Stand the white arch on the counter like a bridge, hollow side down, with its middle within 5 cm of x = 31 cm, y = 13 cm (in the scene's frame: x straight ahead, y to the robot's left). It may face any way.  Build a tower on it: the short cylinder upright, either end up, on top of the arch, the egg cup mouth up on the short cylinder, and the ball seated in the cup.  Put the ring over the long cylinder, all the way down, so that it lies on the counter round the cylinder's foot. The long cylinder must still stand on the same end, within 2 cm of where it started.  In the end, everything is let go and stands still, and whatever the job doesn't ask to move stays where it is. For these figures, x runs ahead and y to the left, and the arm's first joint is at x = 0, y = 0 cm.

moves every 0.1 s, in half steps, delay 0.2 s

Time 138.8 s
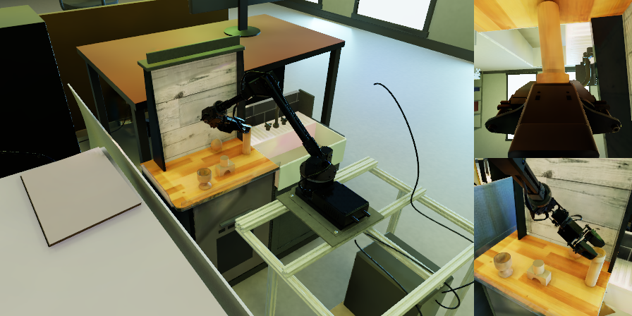C534 R511665540576549542547503412040

R505512496
R504508498
R502510497
R502496497497502500490
R503482495496502499490
R498484496501502491490
R493484500510500483490
R490484500511500481490
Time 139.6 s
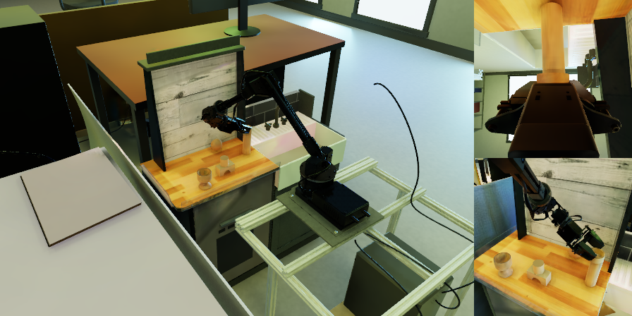C534 R511665539577549540546500411040

R491490499516500474490
R490490497523498467490
R492494497513500478490
R494494498504500491490
R497490500
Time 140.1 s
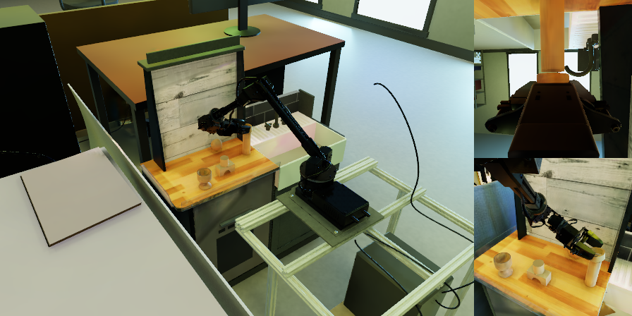C534 R510665538584530545547500412040

R497488500
R499488502
R499488502
R497492500
R500496500
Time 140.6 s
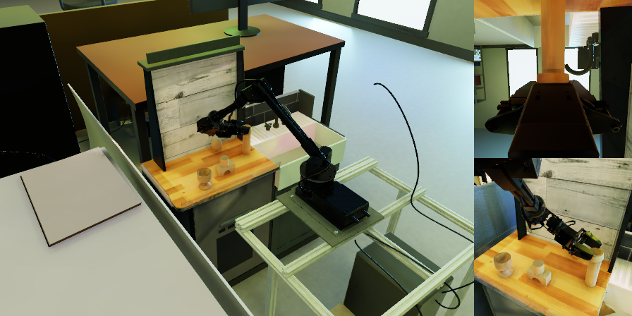C534 R510664538585529545546501411040

R500496500
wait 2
R503502502
R507506505500502500490
R509506504
R510506503
R508508503
R508508503
R508508503498500503490
R506510499497500505490
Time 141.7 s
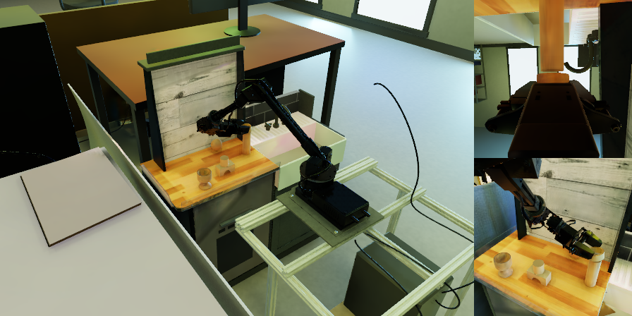C534 R510664539585528544546501411040

R506512499494502508490
R507512500492500511490
R507514500487500518490
R507510500487502522490
R506506502488502523490
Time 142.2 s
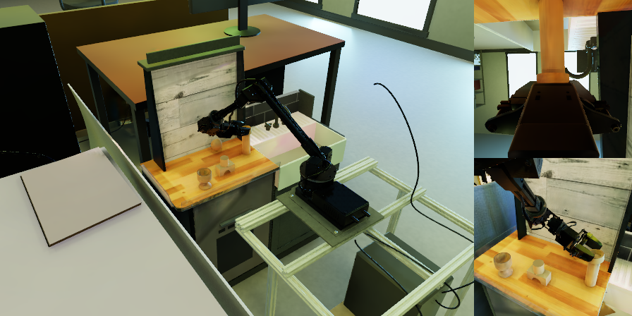C534 R510667539582536544547501411040

R507508500487502522490
R507506500491502513490
R506502502
R506502499
R506504499
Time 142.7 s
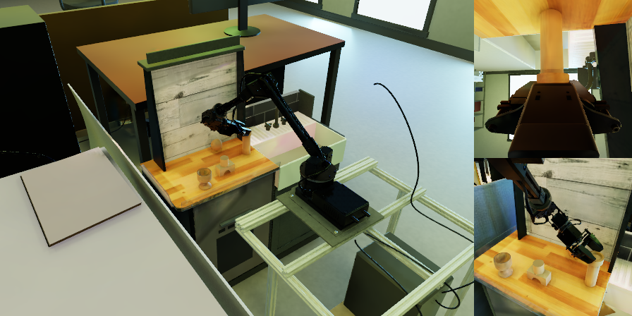C534 R511668539577550540545501411040

R506504499
hold
hold
hold
hold
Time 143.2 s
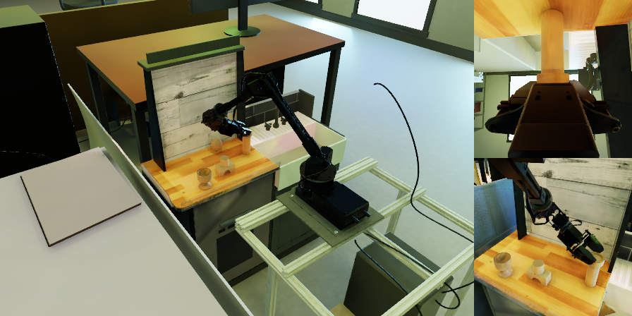C534 R511668539577551540545501411040

R499514502
R494528501
R494544501
R497556500500498500490
R496556502
R494544501
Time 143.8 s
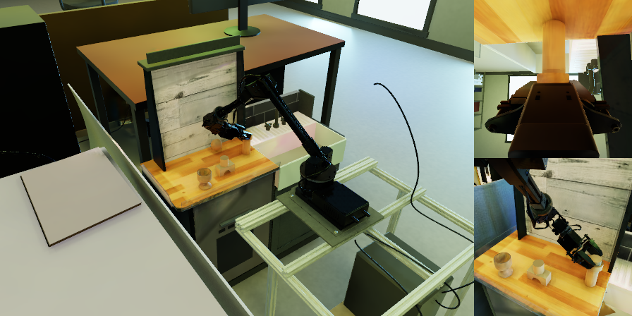C534 R511675539576551539546499411040

R494534501
R496528502
R495524504
R493522503504500501490
R494518501
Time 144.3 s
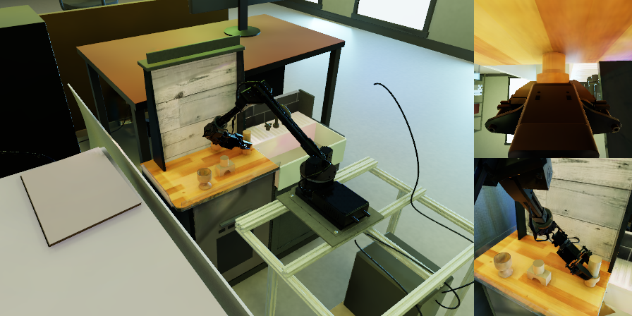C534 R512683539576551539546499411040

R496518502
R495518504
R495516504
R493514503
R493508503
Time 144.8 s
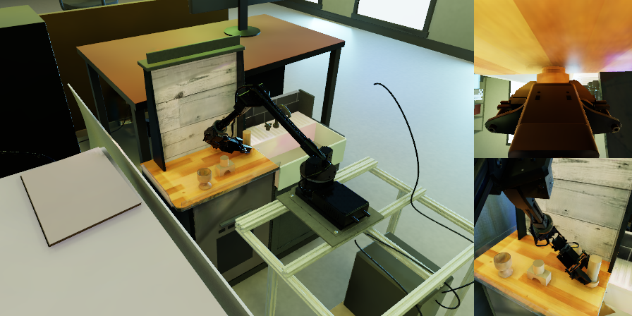C534 R512687539577551539545499411040

R495504504
R495502504
R495502504
R496502502
hold
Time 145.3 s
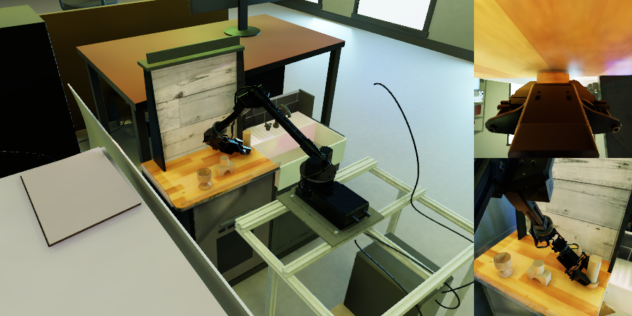C534 R511687539577551539545500411040

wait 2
R498498499501498498514
R500496500500500500511
R500496500500500500509
R501492498
R489470492501504506500
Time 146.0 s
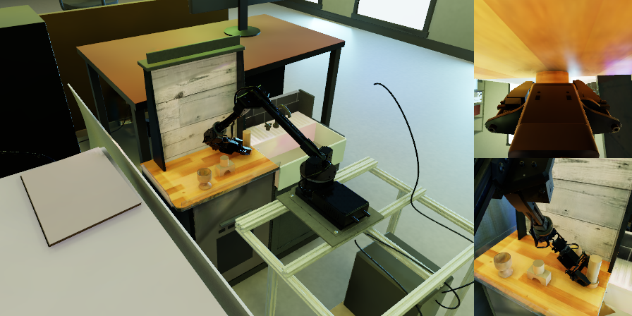C534 R511687539576551540546501411049

R477448484502508511500
R470440481504516522500
R470438481504522530500
R475444477504524530500
R476446475505524531500
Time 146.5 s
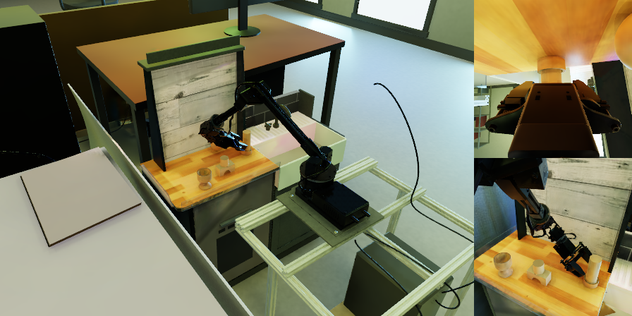C534 R505678536571562533535509407049

R472462467505526531500
R467476457505526531500
R467484450502524531500
R463482449502524531500
R467488447500524527500
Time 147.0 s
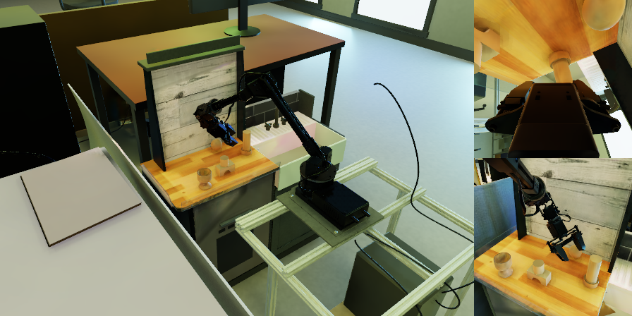C534 R498671528559578522509521403049

R468492448500524527500
R468494448499524529505
R468492448499526529505
R469494446500526527505
R469496446499526526500
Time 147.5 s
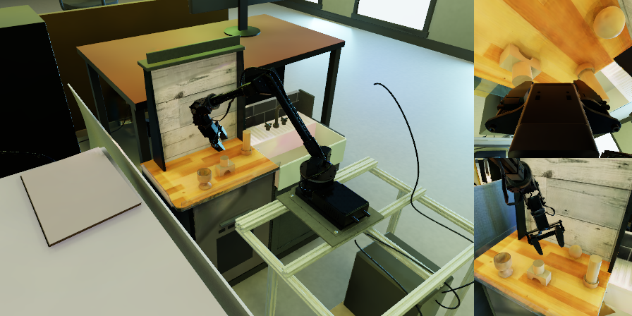C534 R488670516540591512480521404053

R469498446497526528500
R469498446499526526500
R469500446497528525500
R469502446494526525500
R486500468497514515500
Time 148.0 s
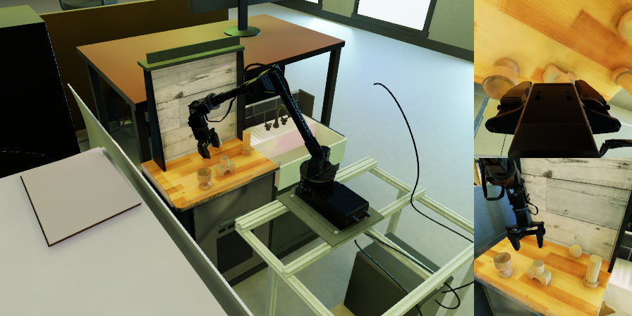C534 R479671504518598504452513413055

R491502471497512510500
R486504468498518513500
R486506468496516512500
R491504474497508508500
R497508483498504503500
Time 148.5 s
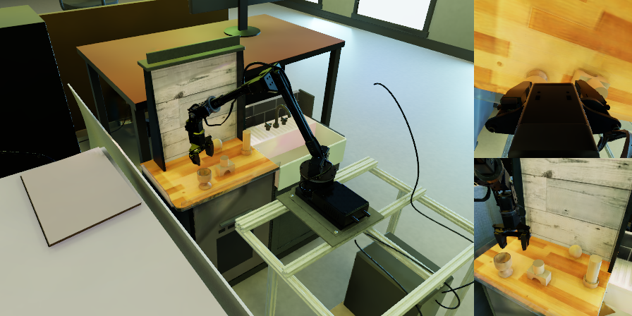C534 R473672496504600501438503422055

R499510484498504503500
R499510484
R502514484
R503514485497502500500
R503514485
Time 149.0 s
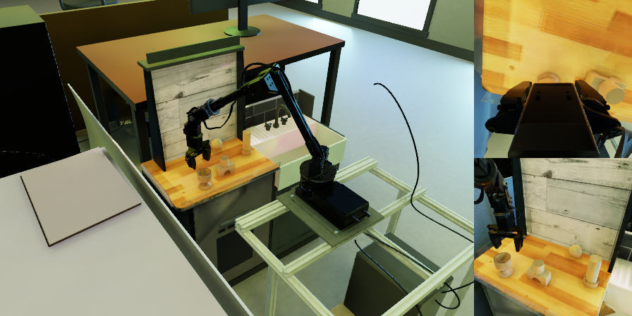C534 R471673495500600502436501423055

R504514488
R506510492
R506508492
R506504495
R506504495
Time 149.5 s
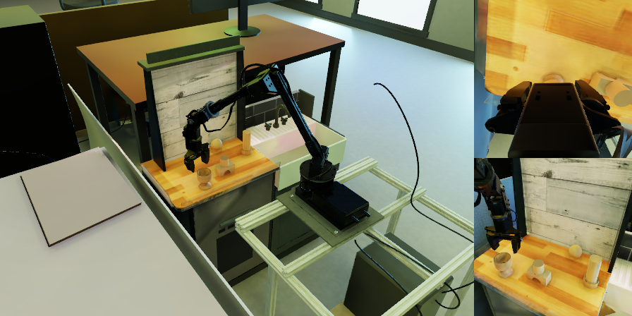C534 R471675493499600501436500423055

R506504495
R506504495
R505502496
R504502498
hold
hold
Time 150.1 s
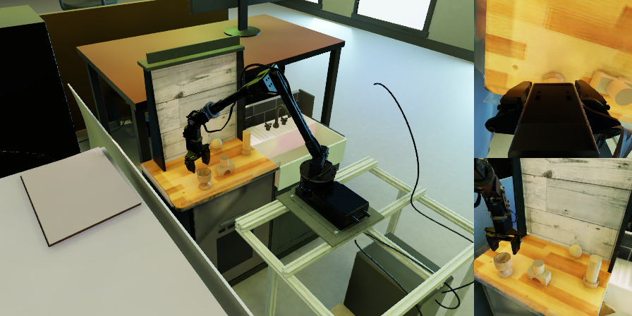C534 R471675493500600500436500423055

hold
R502508501500502500500
R502516504
R507522497
R511524491
R513520489
R511512488
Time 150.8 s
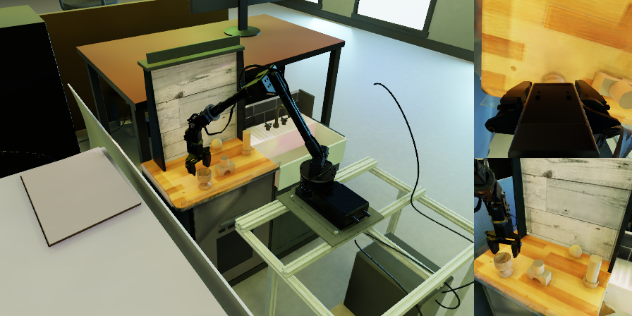C534 R472679492499600501435500424055

R511508488
R510504490
R510500493
R507500493
R505500496
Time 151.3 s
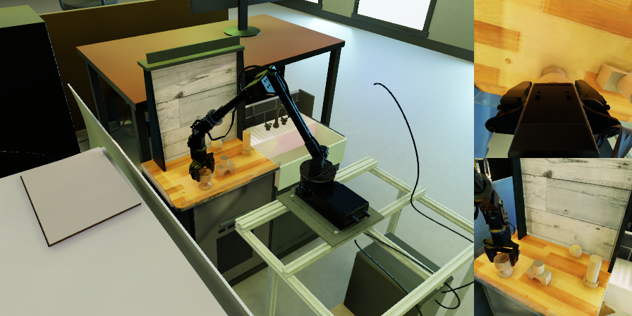C534 R476682489501600500435501424055

R501498498500500503460
R500500500500500503460
R499498502502500501460
R499496502502500501460
R500498500502500501460
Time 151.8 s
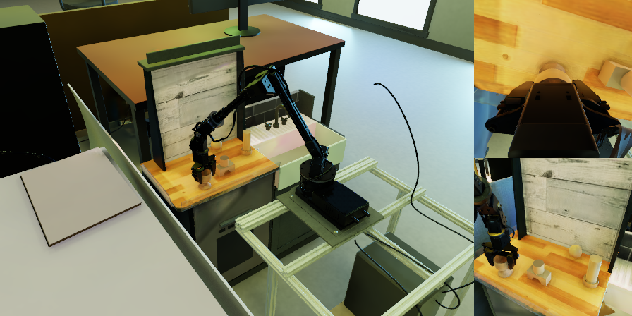C534 R476683489501600500435500424048

hold
hold
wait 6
R499472504
R500444510
R517426522
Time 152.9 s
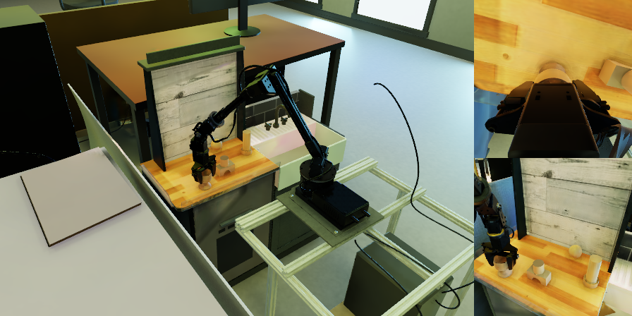C534 R476682488500600500435500424048

R531420536
R539438552
R546462560
R542476552497502498490
R536488546
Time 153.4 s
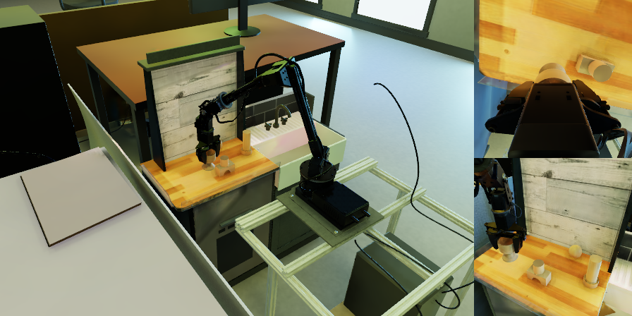C534 R482666496498600501435499424048

R532494545
R529498538
R521498522
R516506516
R512514514
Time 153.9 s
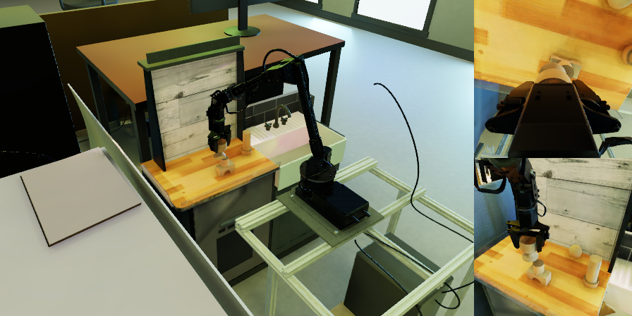C534 R489665506499600501435500424048

R512514514
R512514511
R510514510
R507516507
R506518502
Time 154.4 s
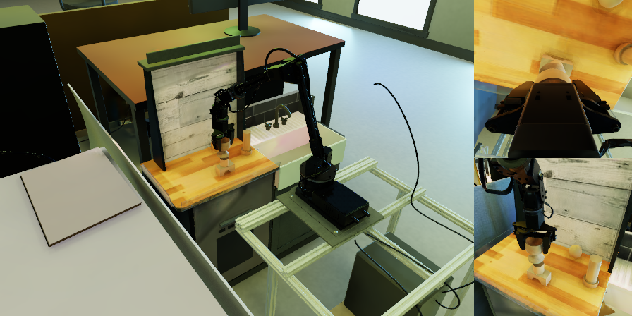C534 R491665508499600501435500424048

R504518501
R504514501
R503510502
R503508502
R503506502
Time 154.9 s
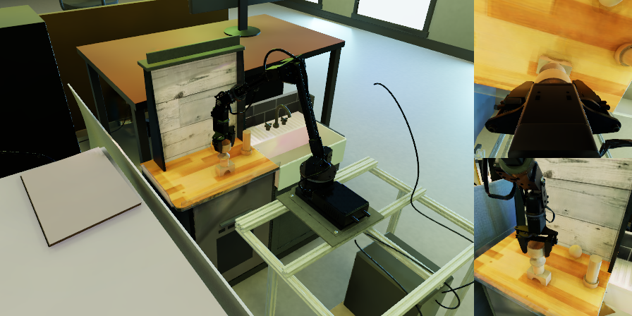C534 R491668508499600501435500424048

R502506501
R502506501
R502504501
hold
hold
